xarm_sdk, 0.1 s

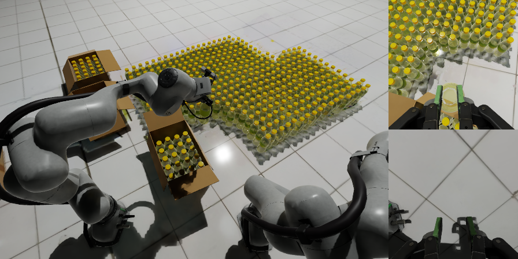R 63 -780 331, 0 0 -100, -22 -98 0, 41. L 422 -110 453, 49 -41 -77, -66 -75 -3, 26. Camera -236 -65 1104, 59 1 -80, 2 -100 0
right.set_servo_cartesian([62.8, -779.8, 330.6, -180.0, -0.1, -12.5])
right.set_gripper_position(380)
left.set_servo_cartesian([421.9, -110.1, 453.2, -177.8, -39.8, -43.0])
left.set_gripper_position(242)

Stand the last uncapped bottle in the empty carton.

right.set_servo_cartesian([62.9, -779.8, 330.7, -180.0, -0.2, -12.4])
right.set_gripper_position(379)
left.set_servo_cartesian([449.5, -21.2, 457.8, -179.7, -41.9, -33.3])
left.set_gripper_position(2)
